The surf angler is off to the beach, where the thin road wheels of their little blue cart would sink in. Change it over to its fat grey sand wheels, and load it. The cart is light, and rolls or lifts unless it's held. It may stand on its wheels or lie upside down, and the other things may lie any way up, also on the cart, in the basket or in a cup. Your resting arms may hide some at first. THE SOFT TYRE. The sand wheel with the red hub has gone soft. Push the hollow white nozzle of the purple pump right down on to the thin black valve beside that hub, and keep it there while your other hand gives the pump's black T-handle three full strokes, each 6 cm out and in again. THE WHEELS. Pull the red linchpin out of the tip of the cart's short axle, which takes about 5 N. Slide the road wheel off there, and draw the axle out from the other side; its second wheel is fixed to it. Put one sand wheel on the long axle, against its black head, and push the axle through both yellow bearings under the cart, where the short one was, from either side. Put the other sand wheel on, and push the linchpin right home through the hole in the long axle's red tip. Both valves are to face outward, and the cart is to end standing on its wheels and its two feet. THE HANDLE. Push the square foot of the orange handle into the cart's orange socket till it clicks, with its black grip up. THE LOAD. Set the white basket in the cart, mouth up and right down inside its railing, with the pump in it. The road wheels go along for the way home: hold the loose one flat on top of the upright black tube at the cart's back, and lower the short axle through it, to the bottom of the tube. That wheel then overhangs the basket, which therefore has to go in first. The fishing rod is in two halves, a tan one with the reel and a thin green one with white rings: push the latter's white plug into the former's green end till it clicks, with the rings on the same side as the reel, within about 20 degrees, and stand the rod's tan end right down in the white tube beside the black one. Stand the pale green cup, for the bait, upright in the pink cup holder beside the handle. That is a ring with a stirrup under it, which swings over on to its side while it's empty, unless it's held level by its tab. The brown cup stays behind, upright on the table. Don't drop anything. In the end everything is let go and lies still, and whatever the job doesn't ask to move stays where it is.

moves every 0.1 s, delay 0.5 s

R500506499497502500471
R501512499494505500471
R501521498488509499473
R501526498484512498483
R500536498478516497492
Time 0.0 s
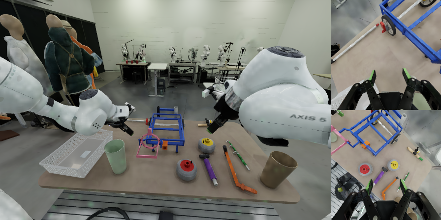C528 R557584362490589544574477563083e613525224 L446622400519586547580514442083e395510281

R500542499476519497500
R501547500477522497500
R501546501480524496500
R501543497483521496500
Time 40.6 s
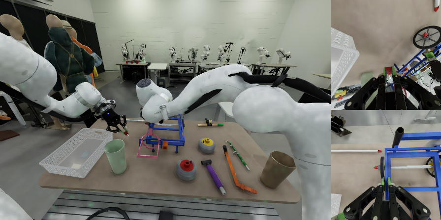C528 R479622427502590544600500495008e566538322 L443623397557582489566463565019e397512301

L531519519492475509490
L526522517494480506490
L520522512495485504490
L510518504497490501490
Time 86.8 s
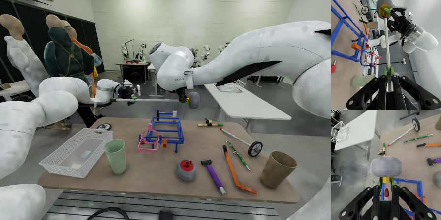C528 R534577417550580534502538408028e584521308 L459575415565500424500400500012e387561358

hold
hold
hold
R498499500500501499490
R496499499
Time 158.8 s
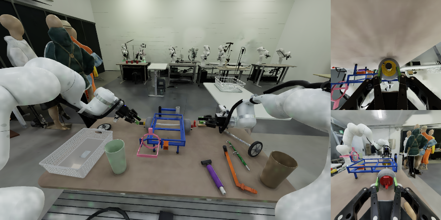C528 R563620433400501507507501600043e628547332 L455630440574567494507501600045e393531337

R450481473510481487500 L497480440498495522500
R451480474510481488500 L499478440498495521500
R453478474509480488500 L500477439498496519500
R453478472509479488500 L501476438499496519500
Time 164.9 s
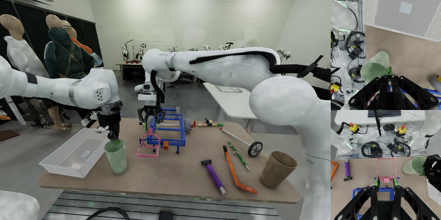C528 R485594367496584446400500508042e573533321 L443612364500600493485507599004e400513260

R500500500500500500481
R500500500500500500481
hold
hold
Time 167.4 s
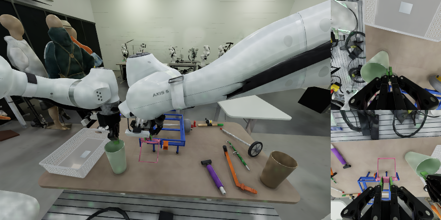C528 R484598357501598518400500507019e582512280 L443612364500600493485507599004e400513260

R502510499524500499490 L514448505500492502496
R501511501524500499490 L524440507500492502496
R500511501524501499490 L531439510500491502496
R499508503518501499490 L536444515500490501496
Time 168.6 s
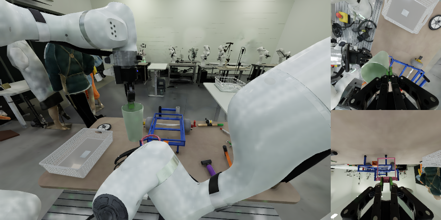C528 R484610352506550586400500507019e579513276 L467565371500600494461506592004e404511273

L504498503
L501498503
L500499502
L500499502
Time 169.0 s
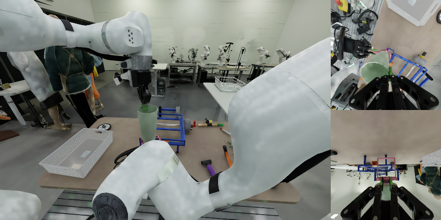C528 R484610352506550586400500507019e579513276 L479569374501600492457508590004e406511283

L500499502
L501499502
hold
hold
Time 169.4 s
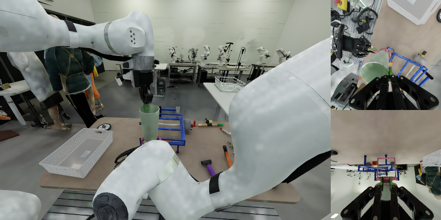C528 R484610352506550586400500507019e579513275 L481569375501600493456507590004e407511285

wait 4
L500502501500500499496
L500504503499500499496
L500508503
L500510501
L500512500
L500513499
L501518499
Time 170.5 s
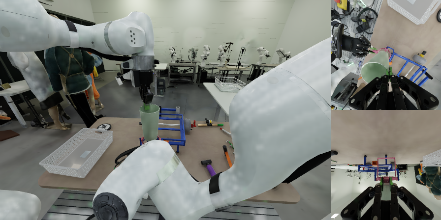C528 R484610352506550586400500507019e579513275 L481570375502600493456507590004e407511285

L500522499
L500526499
L500526499
L500526499
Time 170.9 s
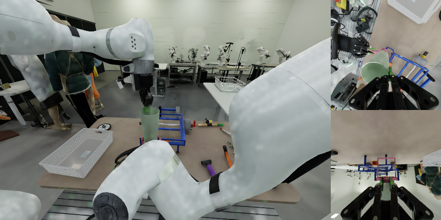C528 R484610352506550586400500507019e579513275 L481574376502600492456508589004e406511286

L500527499
L501526500
L501525500
L501518500
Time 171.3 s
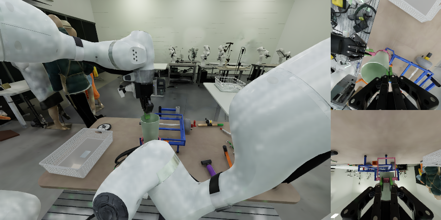C528 R484610352506550586400500507019e579513275 L481583376502600491456509589004e407511286

L500512500
L501505500
L500502500
hold
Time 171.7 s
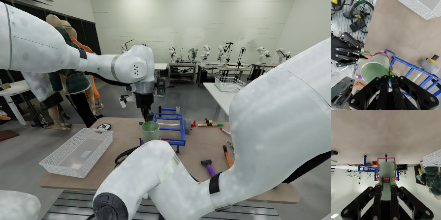C528 R484610352506550586400500507019e579513275 L481594376502600492456508589004e407511286

hold
R499500500500500500524 L500501500500500499524
R499500500500500500524 L500501500500500499524
R499501500500500500524 L500500500500500500522
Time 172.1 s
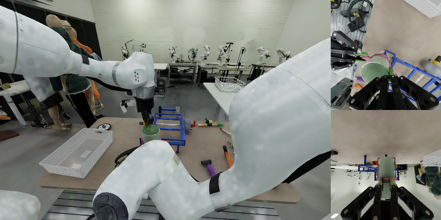C528 R484610352506550586400500507019e579513275 L481598376502600492456508590004e407511287

R500502500500500500516 L499500500500500500512
R500502500500500500507
hold
hold
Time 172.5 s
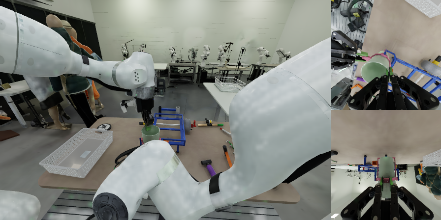C528 R484609352506550586400500507023e579513275 L481599376503600492456509589010e407511287

hold
hold
hold
hold
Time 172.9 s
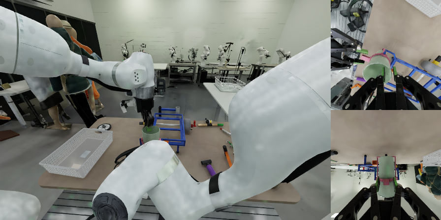C528 R484610352506550586400500508043e579513276 L481599376503600492456509590028e407511287

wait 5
R500493495 L500493501
R499486491 L500487501
R500480485 L500479502
R500480484 L499476502
R503482485498501500500 L499480502
R505482487496502499500 L499486501
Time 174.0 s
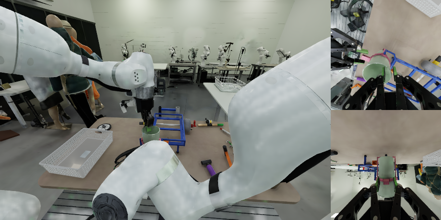C528 R484609352506550586400500508043e579513275 L481598376503600492456509589027e407511286

R519487495491503498500 L500495501
R531493502488504498500
R546503513485505498500
R553510515483506497500
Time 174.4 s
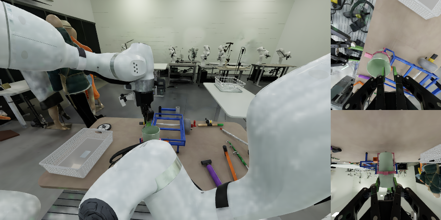C528 R483602347507550586400500508043e582512266 L481590376503600492456509590027e407511286

R556515518482505497500
R554515518482505498500
R555518516481505498500
R554518516481504498500
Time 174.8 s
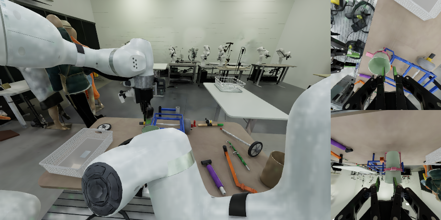C528 R493598346513561579401504513043e588512256 L480588376503600492456509590027e406511286

R553518515481504498500
R554519513480504498500e509497516
R553518511478504498500e506496521
R553518510477504498500
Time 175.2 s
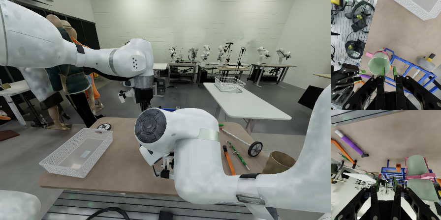C528 R517605354524578558403514520043e594512252 L480588377503600492456509589027e406511286

R552516506478504498500
R553515503478504497500
R551516500481503497500
R548515500484503498500
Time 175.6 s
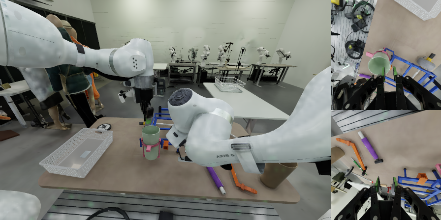C528 R541613360531590531406525521043e597511257 L481588377503600492456509590027e406511286

R540515500490502499500
R533515501494502500500
R521512501
R515510502499500500500 Le505501498
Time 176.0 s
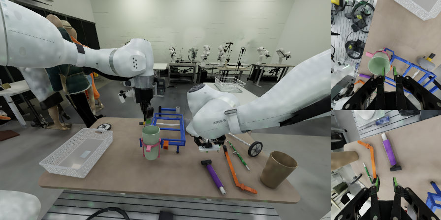C528 R565621362537593498409537517043e597510267 L481588377503600492456509590027e406511286

R506503501 Le505501498
hold
R499499502
hold
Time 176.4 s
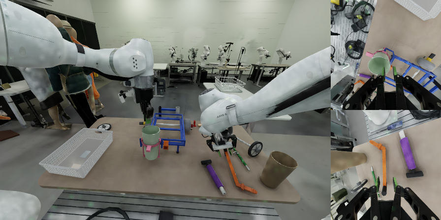C528 R582628362539591483410541515043e596510274 L481588377503600492456509590027e407511286

hold
hold
hold
R502506498
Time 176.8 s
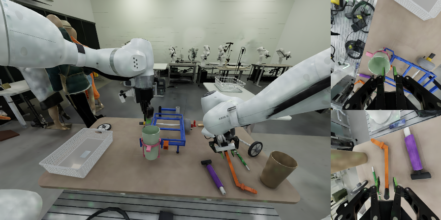C528 R585630362540590482410542514043e596510275 L481588377503600492456509590027e407511285

R505512497
R507518496
R508519498
R507517499
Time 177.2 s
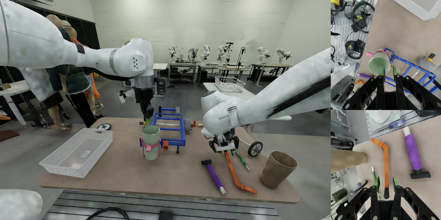C528 R584630362539590483410542514043e596510275 L481588377503600492456509589027e407511285

R507515499
R506511500
R504509500
R502505500500500500460
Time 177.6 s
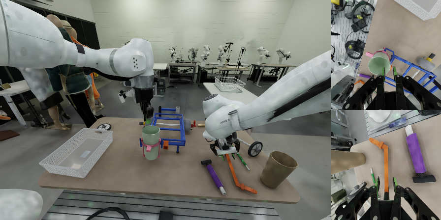C528 R586634361539591483410541514043e596510276 L481588377503600492456509589027e407511285

R501502500500500500460
R501500501500500500460
R500500501500500500469
R500500501500500500478
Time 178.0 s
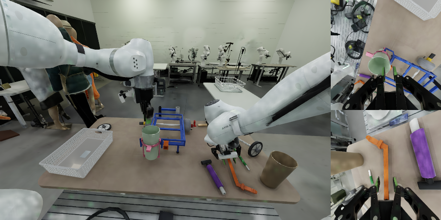C528 R589640360539591483410541514043e596510278 L481588377503600492456509589027e407511285

R500501500500500500485
R500501500500500500485
R500500500500500500485
hold
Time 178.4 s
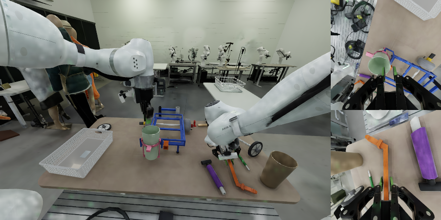C528 R589641360539591483410541514018e596511279 L481588377503600492456509589027e407511285

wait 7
R500492500 L504503506499502500514
R499484500 L509506512499505500514
R499477499500503501490 L518503527497510499512
R499476497500505503490 L524497536495514498500
R495480497501515507490 L528499543497515498500
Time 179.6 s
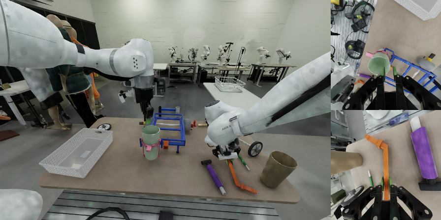C528 R589641360539591483410541514015e596510278 L481588377503600492456509589027e407511286

R490482496503524511490 L529506544501515499500
R482482495501530514490 L529524540505514500500
R477481492499533515490 L527536540507513500500
R472480492496534514490 L522547537507511501500
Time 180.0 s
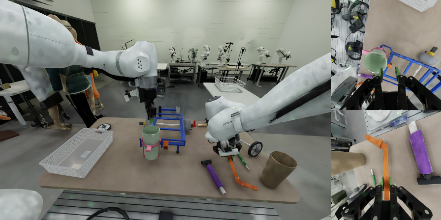C528 R589634360537591482410540517015e597510275 L486589383504599489467512594042e408513297

R470480493494534513490 L519548532506510502500
R467480492491534512490 L515540524504508503500
R467479492489534512490 L512534520503506502500
R466477491486533510490 L507523514502504502500
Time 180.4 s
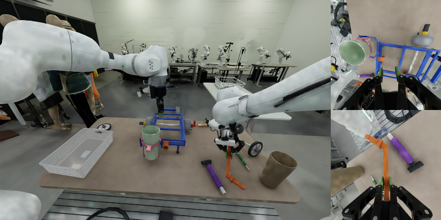C528 R583627359513596475418524552015e600510270 L497595401504600491489509599042e410522321

R465476491484533509490 L506517510501503501500
R463475491482531507490 L503508505
R464475491481531507490 L501503503
R463474491478530506490 L499502501e505499497
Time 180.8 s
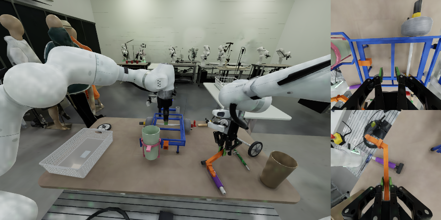C528 R571619356479592467452519585015e601510268 L505614413501600498503502600042e415531333

R464474490478529505490
R464474490476528504490
R464474489476528504490
R466476489475528504490
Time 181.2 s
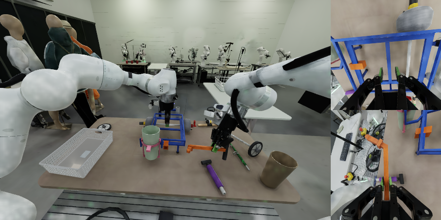C528 R556610353451579463494539592015e602510267 L507619416500600499507501600042e418535336

R466478490475527503490
R467480490475526503490
R468482490474526503490
R470487489473526504490
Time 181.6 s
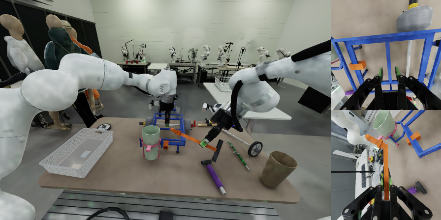C528 R541600350430563465528569567015e602510264 L507619416500600499507501600042e419535335

R471490488473526504490
R473497488474526504490
R475502488474526504490
R476513488474526504490
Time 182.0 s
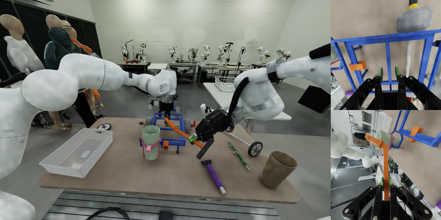C528 R527591346415547475543588520015e602512255 L506620416500600499507501600041e419535336

R477520489474526505490
R478528492476523506490
R479532495478521506490
R478528501483515505490
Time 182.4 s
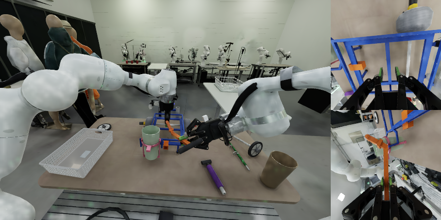C528 R516589343407536494536587465015e604515242 L506620416500600499507501600041e419535335

R477522504487511504490
R480510508492507504490e492489530
R485505507496504502490e495492523
R491498503
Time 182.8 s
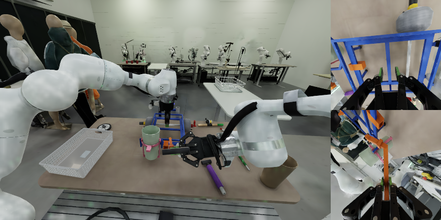C528 R508599339406531516510567426015e606518235 L506620416500600499507501600041e419535335

R497497500
R499498498
R499497498
R498497499
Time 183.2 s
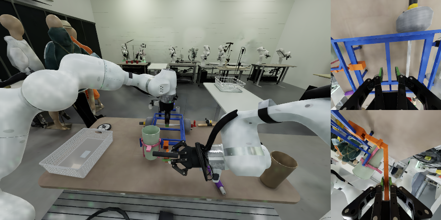C528 R500608341408531524495553415015e602514245 L506620416500600499507501600041e419535335

R498497499
R499498499
hold
hold
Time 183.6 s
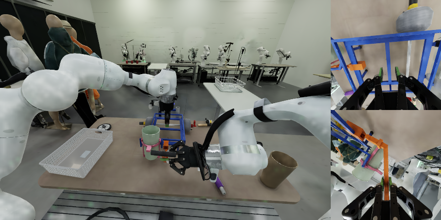C528 R499609342408531525494552415015e601513248 L506620416500600499507501600041e419535335

hold
hold
L501506500
L501512500
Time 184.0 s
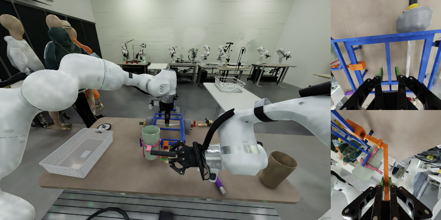C528 R498608341408530525494552415015e601513248 L506620416500600499507501600041e419535335

L501519501
L500520502
L500517501
L501515500
L501511500
